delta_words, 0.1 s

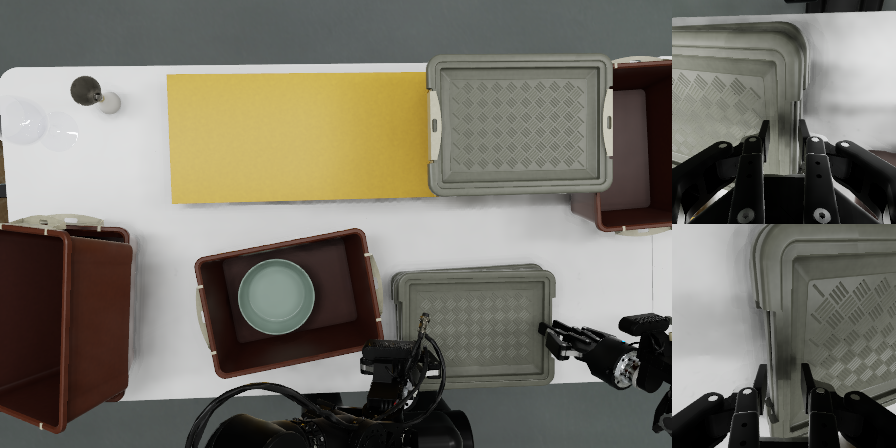R 480 985 -244, -35 91 20, -93 -36 0, 31. L 206 982 -275, 30 94 16, -95 31 0, 30. Camera 1033, 8 100 -5, 100 -8 0

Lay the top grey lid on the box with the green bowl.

R up 4 away 1 tipaway 1 close 7 L left 1 up 2 away 1 tipright 1 close 5
